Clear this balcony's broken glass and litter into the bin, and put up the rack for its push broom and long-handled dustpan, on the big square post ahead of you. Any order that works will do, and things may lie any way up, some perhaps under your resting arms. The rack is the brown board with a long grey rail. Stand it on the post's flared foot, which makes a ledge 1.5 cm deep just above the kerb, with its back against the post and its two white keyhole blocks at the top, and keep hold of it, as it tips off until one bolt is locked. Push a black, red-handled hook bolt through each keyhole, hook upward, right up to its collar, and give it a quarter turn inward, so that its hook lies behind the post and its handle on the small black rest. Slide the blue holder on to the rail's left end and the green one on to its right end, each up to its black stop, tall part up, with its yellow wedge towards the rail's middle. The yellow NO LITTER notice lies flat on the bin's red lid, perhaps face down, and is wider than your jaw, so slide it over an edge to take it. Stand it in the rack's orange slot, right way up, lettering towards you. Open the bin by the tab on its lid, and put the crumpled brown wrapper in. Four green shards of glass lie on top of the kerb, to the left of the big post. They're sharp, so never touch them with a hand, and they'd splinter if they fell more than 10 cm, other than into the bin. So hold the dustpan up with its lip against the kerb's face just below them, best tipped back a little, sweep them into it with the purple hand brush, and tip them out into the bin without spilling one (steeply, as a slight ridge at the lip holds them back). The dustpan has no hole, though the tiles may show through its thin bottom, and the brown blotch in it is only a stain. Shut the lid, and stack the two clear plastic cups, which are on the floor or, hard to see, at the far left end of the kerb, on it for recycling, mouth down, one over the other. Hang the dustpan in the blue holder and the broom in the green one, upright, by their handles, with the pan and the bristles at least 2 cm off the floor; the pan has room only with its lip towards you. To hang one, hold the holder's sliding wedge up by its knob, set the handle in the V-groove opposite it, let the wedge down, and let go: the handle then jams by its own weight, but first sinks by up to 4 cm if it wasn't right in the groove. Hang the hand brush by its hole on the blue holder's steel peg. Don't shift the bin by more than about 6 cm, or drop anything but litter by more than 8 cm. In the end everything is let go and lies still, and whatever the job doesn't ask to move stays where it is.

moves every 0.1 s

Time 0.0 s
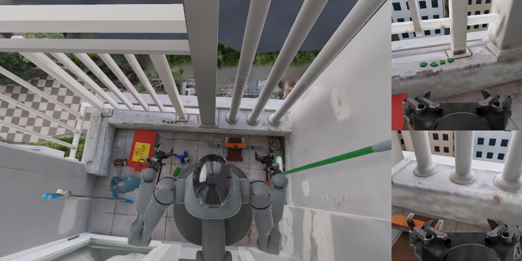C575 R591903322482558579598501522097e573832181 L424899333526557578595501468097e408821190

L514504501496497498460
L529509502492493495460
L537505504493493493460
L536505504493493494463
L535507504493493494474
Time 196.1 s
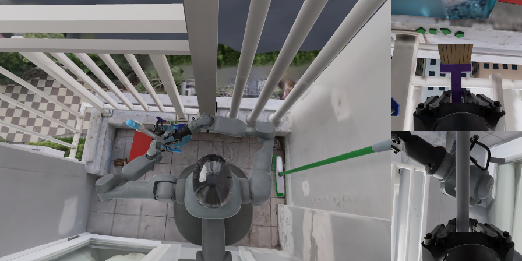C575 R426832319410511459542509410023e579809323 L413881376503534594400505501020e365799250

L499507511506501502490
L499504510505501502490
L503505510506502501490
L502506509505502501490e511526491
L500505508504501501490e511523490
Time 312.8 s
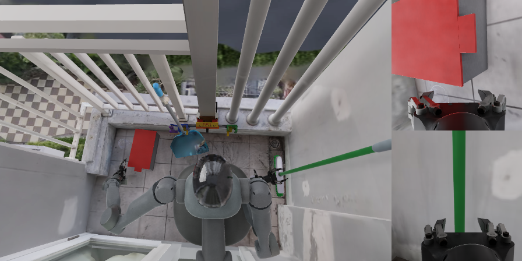C575 R626886277593524527528501404062e569827177 L336932302496581559483558420085e377803210

L484511520489498506500
L483506535490499507500
L492503523495499504500
L491503518494500505500
L487506521490500507500
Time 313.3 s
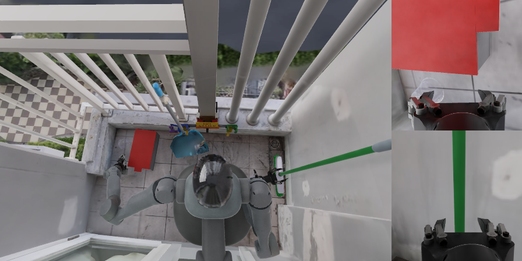C575 R626886277593524527528501404062e569827177 L329936313486588545480542411085e373806221

L484499535491501508500
L485499533491501509500
L486501530490501511500
L489499528492502509500
L492499529492503509500e500511531
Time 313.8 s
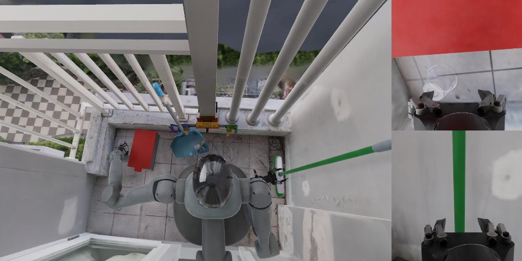C575 R626886277593524527528501404062e569827177 L322935329471590531472523407085e371812238

L493501527491502510500
L497500526493502509500
L502505519495501507500
L506509513495501505500
L508509511496501503500
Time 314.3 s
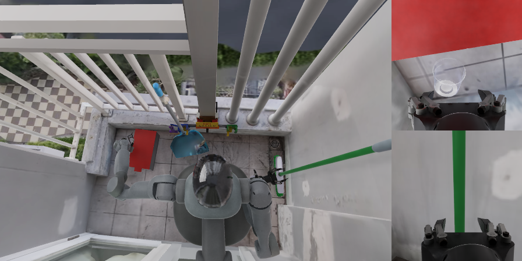C575 R626886277593524527528501404062e569827177 L321936340459588522467508406085e374819250

L505507509497500503500
L504507506497500502500
L505506505498500502500
L503504505498500502500
L505506505498501502500
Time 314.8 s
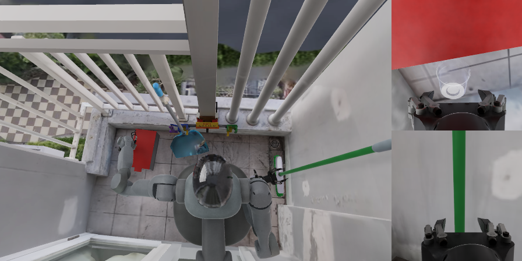C575 R626886277593524527528501404062e569827177 L322938343455587519466503406085e377824255

L504505505498501502500
L504505502
L502503501
L501502499
L502501499
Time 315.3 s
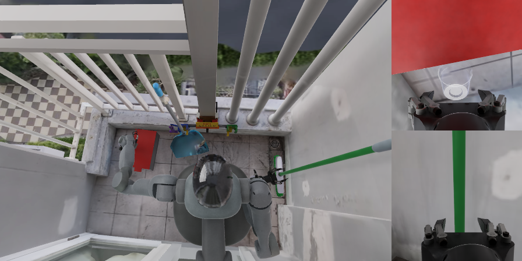C575 R626886277593524527528501404062e569827177 L323939345453587518465501406085e378825257

L502501500
L502502500
L502502500
L502502499
L502502500
L502502500
L502502500
L503502499
L503502500
L502501500
L502501500
L497509501
L492517502
L493514498
L493511497
L493511501
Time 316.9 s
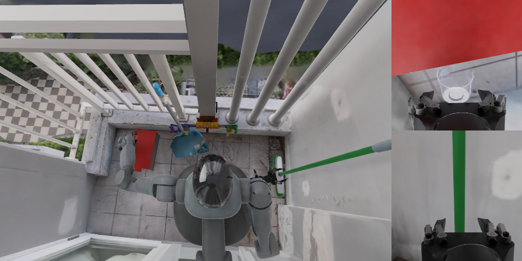C575 R626886277593524527528501404062e569827177 L320945346454587518465501406085e381828261

L496510500
L496508498
L496508500
L497508500
L498505499
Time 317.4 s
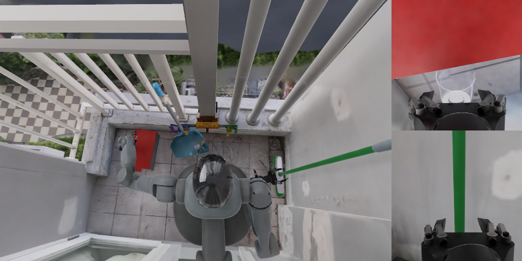C575 R626886277593524527528501404062e569827177 L318948346454587518465501406085e383830264

L498505499
L498506501
L498508500
L497506499
L499504498499499500495
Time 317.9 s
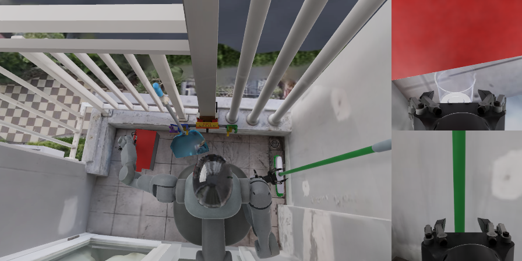C575 R626886277593524527528501404062e569827177 L317951347454587518465501406085e385832267

L500501499499500500495
L501501500500500500490
L500501500500500500490
L500501500500500500490
L501501499500500500490
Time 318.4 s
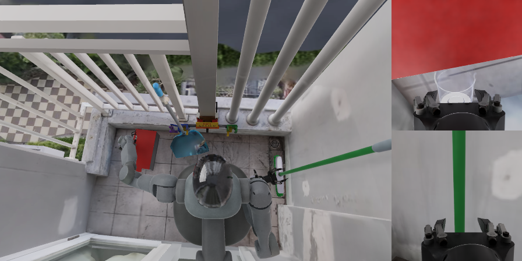C575 R626886277593524527528501404062e569827177 L317951347453587518466501406071e385832268

L501501499500500500490
L501501500500500500490
L501501500500500500490
L501501499500500500490
L501501499500500500505
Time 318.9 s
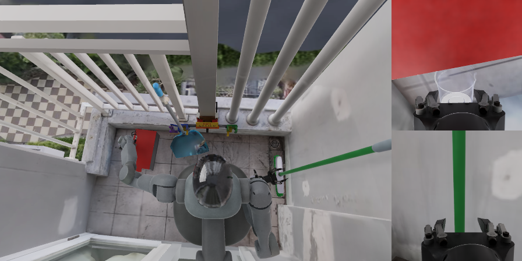C575 R626886277593524527528501404062e569827177 L317951347453587518466501406068e385831267

hold
hold
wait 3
L501487500
L501473500
L499462504
